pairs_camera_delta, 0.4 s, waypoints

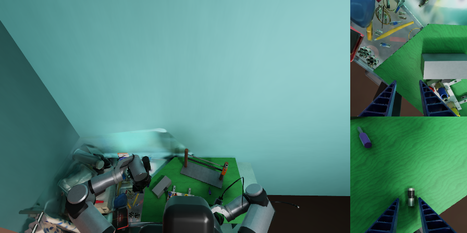R 244 614 1048, 29 29 91, 85 37 -38, 33. L -187 452 1031, -1 69 72, 65 -55 53, 39. Camera 1267, -2 -71 -71

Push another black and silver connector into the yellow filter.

R: position x=+0 y=+9 z=-1 rotation rx=-0.2 ry=+0.3 rz=+0.0 grip=+1 | L: position x=+0 y=+0 z=+0 rotation rx=+0.0 ry=+0.0 rz=+0.0 grip=+1
